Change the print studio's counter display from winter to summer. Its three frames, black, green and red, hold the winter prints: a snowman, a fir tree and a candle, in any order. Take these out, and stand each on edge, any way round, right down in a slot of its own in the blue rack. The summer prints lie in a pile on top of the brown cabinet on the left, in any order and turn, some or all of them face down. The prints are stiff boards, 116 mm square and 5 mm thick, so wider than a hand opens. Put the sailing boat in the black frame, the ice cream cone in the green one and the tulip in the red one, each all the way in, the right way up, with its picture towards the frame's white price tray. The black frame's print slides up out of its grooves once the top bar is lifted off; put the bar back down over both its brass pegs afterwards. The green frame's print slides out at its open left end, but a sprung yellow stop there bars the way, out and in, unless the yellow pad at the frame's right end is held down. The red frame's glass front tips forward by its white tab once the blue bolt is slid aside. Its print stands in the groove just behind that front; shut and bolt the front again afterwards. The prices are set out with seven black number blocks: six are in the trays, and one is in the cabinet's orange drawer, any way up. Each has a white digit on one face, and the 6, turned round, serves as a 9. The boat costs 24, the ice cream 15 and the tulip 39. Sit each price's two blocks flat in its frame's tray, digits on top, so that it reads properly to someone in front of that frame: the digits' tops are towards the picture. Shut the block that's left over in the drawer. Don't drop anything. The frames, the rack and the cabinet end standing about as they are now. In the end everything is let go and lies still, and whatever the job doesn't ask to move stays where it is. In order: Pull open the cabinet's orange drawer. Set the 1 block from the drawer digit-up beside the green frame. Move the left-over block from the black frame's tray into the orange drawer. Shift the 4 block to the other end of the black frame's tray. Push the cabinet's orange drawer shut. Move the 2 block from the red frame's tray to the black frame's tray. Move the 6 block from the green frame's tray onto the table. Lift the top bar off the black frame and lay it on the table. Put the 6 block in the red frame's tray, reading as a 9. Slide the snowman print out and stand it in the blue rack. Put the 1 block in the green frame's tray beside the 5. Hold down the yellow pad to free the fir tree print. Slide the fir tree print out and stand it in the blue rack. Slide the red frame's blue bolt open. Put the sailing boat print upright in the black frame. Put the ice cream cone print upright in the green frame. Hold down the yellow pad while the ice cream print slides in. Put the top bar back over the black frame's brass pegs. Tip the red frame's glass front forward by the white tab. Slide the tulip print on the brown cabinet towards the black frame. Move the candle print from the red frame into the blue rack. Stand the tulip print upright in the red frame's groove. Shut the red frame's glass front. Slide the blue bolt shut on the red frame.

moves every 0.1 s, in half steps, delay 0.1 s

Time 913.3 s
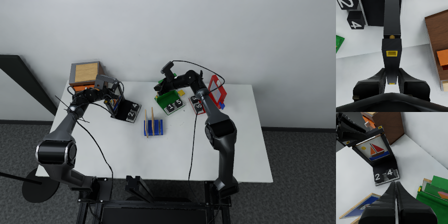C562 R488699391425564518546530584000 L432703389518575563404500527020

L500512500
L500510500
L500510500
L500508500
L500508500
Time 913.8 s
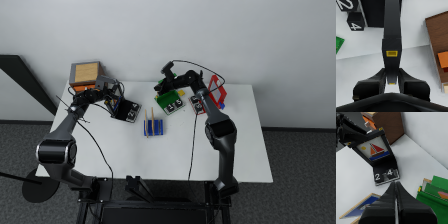C562 R488699391425564518546530584000 L432704389518576563404500527020

L500504500
hold
hold
hold
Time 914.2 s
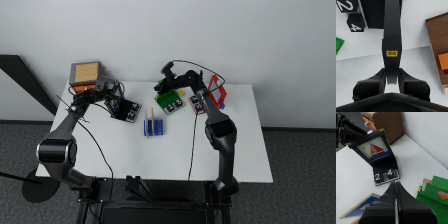C562 R488699391425564518546530584000 L432704389518576562404501527020

R527500502502512490528 L500500500500500500525
R551500503507526479528 L500500500500500500525
R594498506517546465519 L500500500500500500519
R627492509528560455500
R653490511540566454500 L496482484
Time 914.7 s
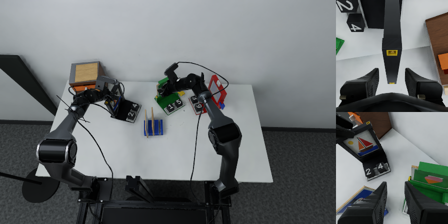C562 R498699390439573531562519576028 L432704389518576562404501527043

R666488514548566454500 L489464467
R669488511552558466500 L476444459498498500500
R669486509553548478500 L460430461498494500500
R665484508551538503500 L425426501498482500500
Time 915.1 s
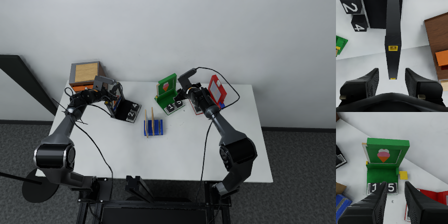C562 R528699389478570568586481547028 L430699385518577561404501527044

R665482508548532525500 L397422540500472500500
R657482507544522538500 L375428573502466498500
R602484505531510532500 L411460554500474498500
R597486502529502534500 L410472558497474496500
